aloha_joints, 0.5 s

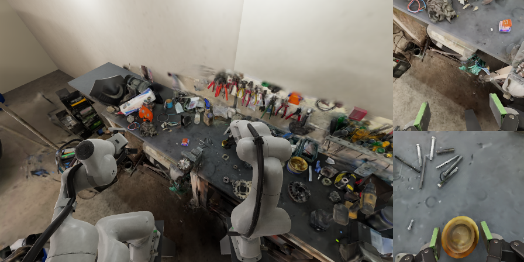R joints -3 30 -2 -118 71 144 -124, 622 -273 37, 30 52 -80, 87 -50 -1, 63. L joints 5 -62 5 -160 0 127 10, 356 357 399, 50 0 -86, -1 -100 -1, 88. Camera -125 -31 1152, 63 -1 -78, -4 -100 -2
[0.088, -1.090, 0.088, -2.784, 0.003, 2.221, 0.182, 1.00, -0.044, 0.524, -0.030, -2.065, 1.232, 2.513, -2.158, 0.72]

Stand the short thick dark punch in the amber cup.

[0.088, -1.090, 0.088, -2.784, 0.003, 2.221, 0.182, 1.00, -0.045, 0.523, -0.032, -2.062, 1.226, 2.509, -2.153, 0.85]
